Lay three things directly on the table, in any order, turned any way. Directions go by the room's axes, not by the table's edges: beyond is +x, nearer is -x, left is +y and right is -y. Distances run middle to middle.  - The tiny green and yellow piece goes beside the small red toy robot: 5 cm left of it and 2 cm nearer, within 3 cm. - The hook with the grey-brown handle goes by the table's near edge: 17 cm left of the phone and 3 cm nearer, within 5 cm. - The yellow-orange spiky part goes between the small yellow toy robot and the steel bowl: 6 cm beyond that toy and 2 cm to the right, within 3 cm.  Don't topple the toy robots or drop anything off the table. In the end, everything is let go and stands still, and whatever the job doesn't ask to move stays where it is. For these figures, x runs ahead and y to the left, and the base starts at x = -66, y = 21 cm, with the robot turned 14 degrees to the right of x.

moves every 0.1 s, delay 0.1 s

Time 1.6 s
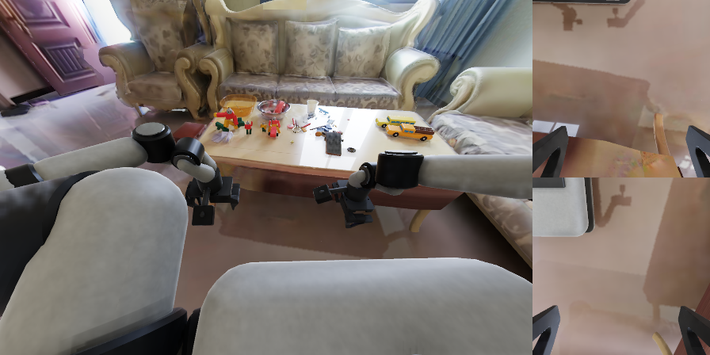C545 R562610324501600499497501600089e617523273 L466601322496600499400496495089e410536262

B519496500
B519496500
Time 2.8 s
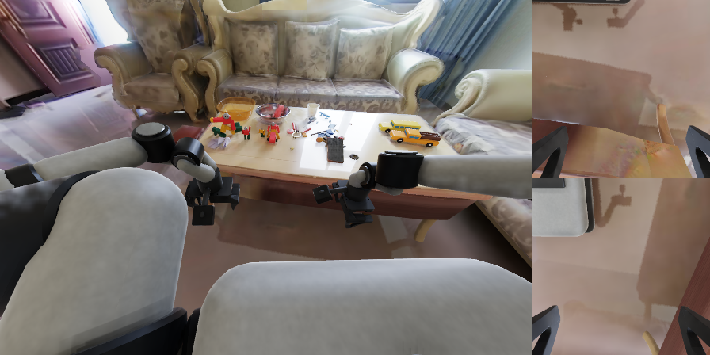C545 R562610324501600499497501600089e617523273 L466601322496600499400496495089e410536262

B519496500
B519496500
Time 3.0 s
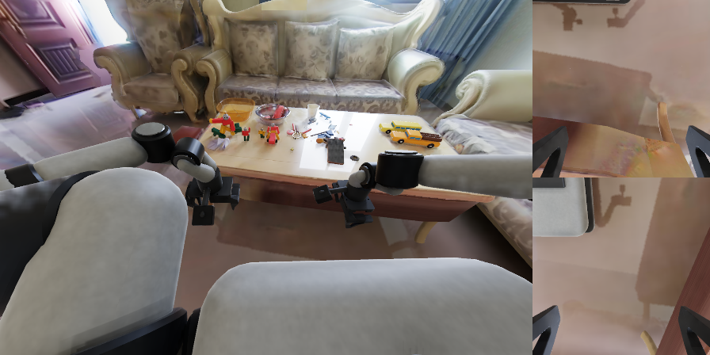C545 R562610324501600499497501600089e617523273 L466601322496600499400496495089e410536262

B519496500
B519497500
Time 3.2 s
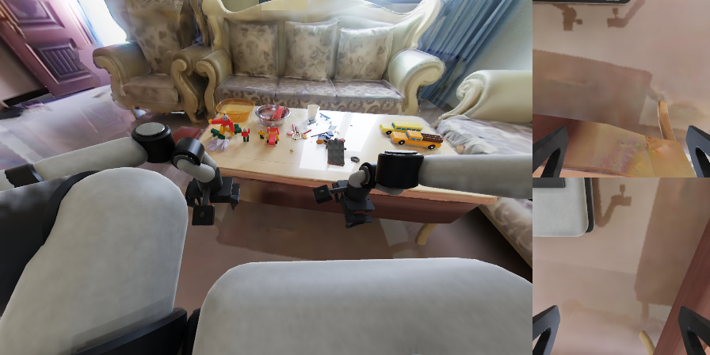C545 R562610324501600499497501600089e617523273 L466601322496600499400496495089e410536262

B519497500
B519497500
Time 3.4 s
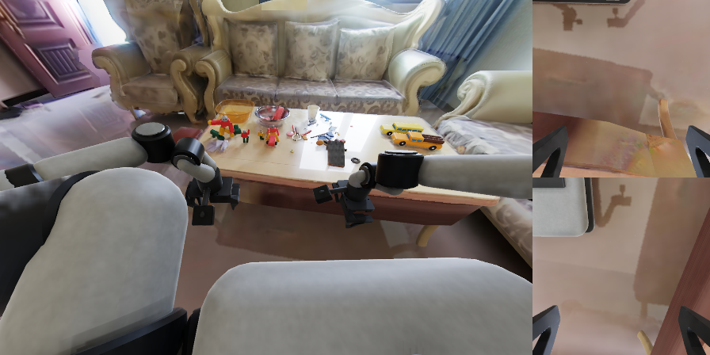C545 R562610324501600499497501600089e617523273 L466601322496600499400496495089e410536262

B519496500
B519496500
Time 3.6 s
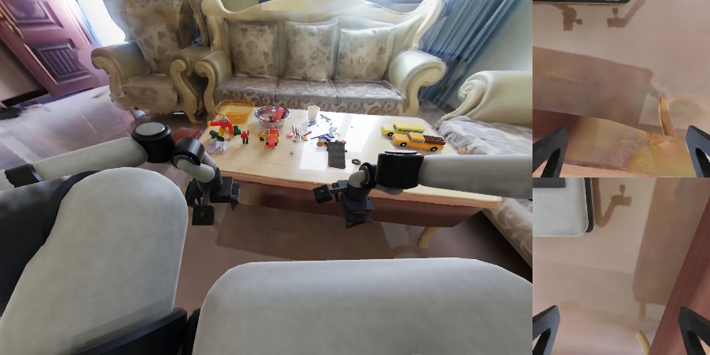C545 R562610324501600499497501600089e617523273 L466601322496600499400496495089e410536262

B520496500
B520496500
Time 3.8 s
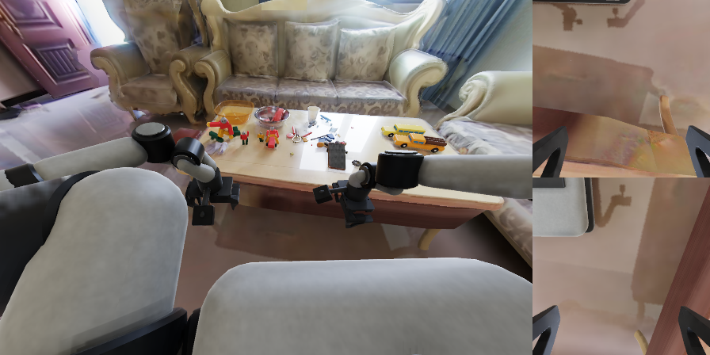C545 R562610324501600499497501600089e617523273 L466601322496600499400496495089e410536262

B520496500
B519496500
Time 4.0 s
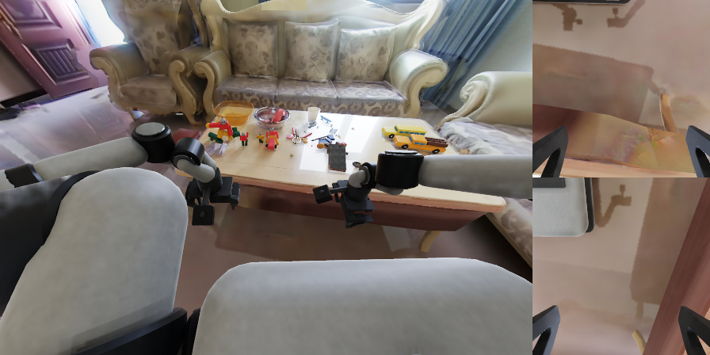C545 R562610324501600499497501600089e617523273 L466601322496600499400496495089e410536262

B519497500
B519497500
